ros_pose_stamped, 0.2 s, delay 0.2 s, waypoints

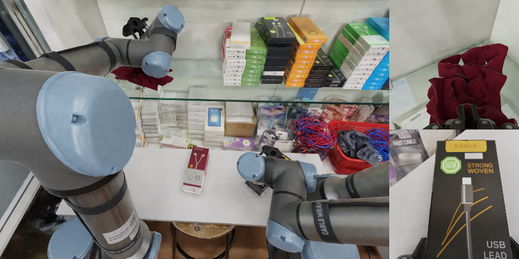R 294 -251 23, 36 -38 -85, -72 -69 0, 88. L 610 276 321, 36 61 -70, 86 -51 0, 11. Camera -119 -6 773, 66 4 -75, 4 -100 -2
right_pose: {position: {x: 0.2942, y: -0.2507, z: 0.0234}, orientation: {x: 0.884, y: -0.380, z: 0.250, w: 0.106}}
right_gripper: {position: 0.0876}
left_pose: {position: {x: 0.6099, y: 0.2761, z: 0.3213}, orientation: {x: -0.802, y: -0.457, z: -0.334, w: 0.190}}
left_gripper: {position: 0.0106}

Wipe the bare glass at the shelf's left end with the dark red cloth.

right_pose: {position: {x: 0.2944, y: -0.2509, z: 0.0233}, orientation: {x: 0.885, y: -0.378, z: 0.250, w: 0.109}}
left_pose: {position: {x: 0.6143, y: 0.2785, z: 0.3178}, orientation: {x: -0.801, y: -0.470, z: -0.321, w: 0.187}}
left_gripper: {position: 0.0002}
